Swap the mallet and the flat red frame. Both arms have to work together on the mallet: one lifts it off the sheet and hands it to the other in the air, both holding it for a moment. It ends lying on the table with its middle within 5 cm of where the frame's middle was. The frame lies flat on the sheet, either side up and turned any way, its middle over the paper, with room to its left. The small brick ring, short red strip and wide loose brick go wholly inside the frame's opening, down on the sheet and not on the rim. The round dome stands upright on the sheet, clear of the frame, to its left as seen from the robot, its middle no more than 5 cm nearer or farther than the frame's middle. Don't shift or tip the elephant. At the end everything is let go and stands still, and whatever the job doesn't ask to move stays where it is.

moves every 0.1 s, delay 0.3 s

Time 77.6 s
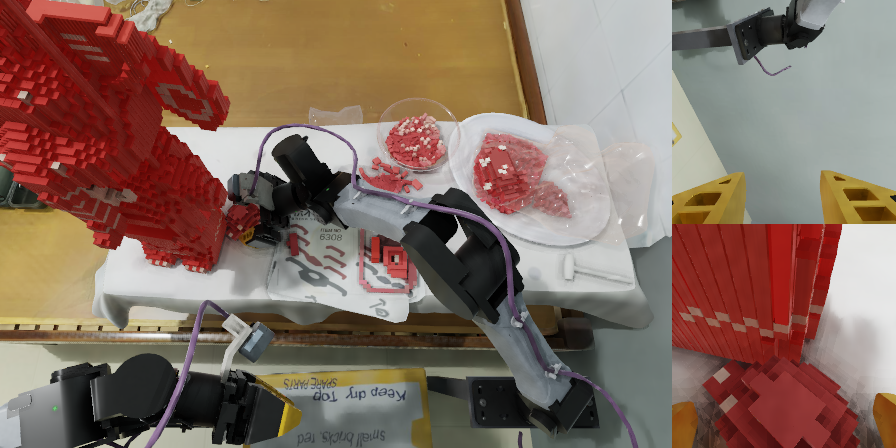C571 R451683322414550489487500599083 L490634237594532485530406486035

R500496500
R500496500
R500496500
R500496500501500501460
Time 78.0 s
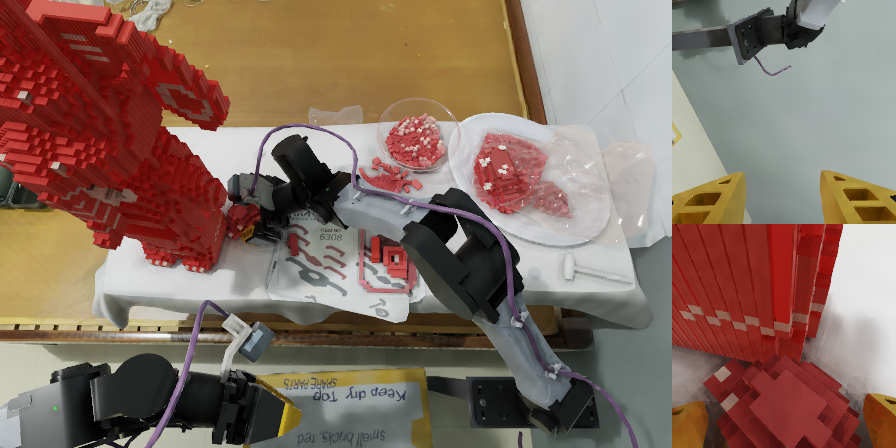C571 R451683322414550489487500599075 L490634237594532485530406486035

R500496500500500501460
R500496500500500501460
R500496500500500501460
R500496500500500501460
R500496500
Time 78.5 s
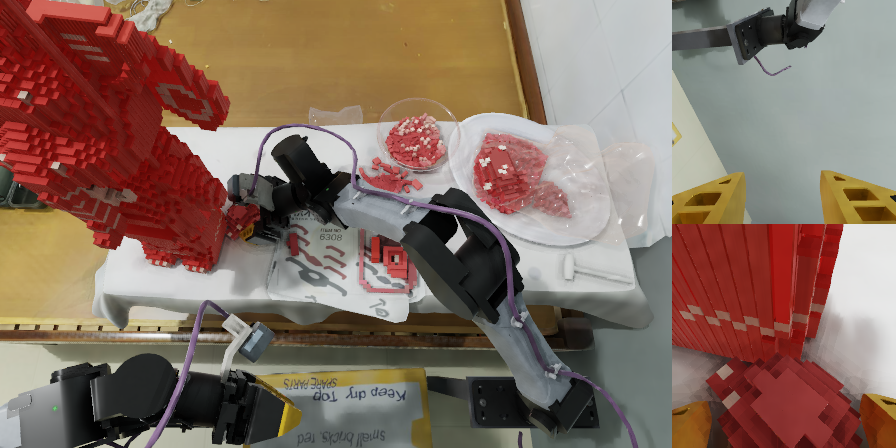C571 R451683322414551489487499599071 L490634237594532485530406486035

R500497500
R500497500
R500497500
R500497500
R500497500
R500497500
R500497500
R500497500
R500497500
R500497500
R500497500
R500498500
R502494501
R505492503
R507491504501501500460
R509490503500500500460
R510490502500500500460
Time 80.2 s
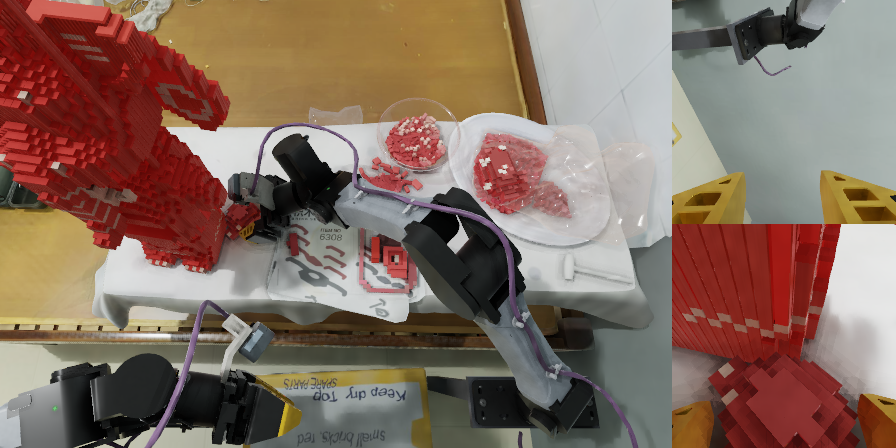C571 R452682322414550489487500599068 L490634237594532485530406486035

R511490504500500500460
R509492504500500500460
R507495503500500500460
R505497501
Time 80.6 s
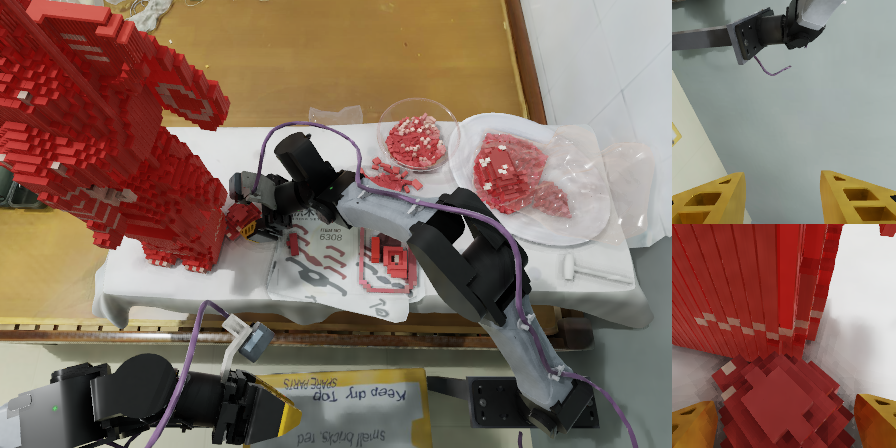C571 R453680322414550489487499599065 L490634237594532485530406486035

R504498500
R503496501
R503496501
R503496501
